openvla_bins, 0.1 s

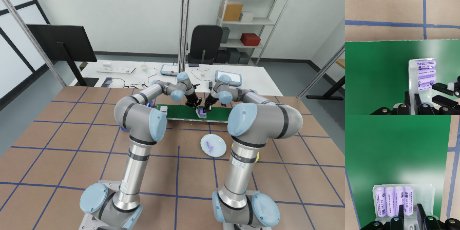R 254 -35 1119, -26 62 74, -8 75 -66, 21. L 189 -57 1117, 41 62 67, 91 -21 -36, 9. Camera 936, 2 -66 -75

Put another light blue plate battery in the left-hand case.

128 128 128 128 128 128 61 128 128 128 128 128 128 0
